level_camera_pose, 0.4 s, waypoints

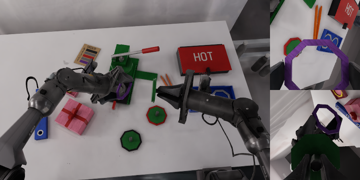R 79 570 260, -89 24 37, -6 76 -64, 12. L -47 642 311, 67 70 26, 60 -71 37, 81. Camera 860, 0 91 42, 100 0 0
R520642315411524537494576436012 L488660328567570526560429537081

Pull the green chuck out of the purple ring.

R520642315410524537494576436002 L484674337538585538589456511070
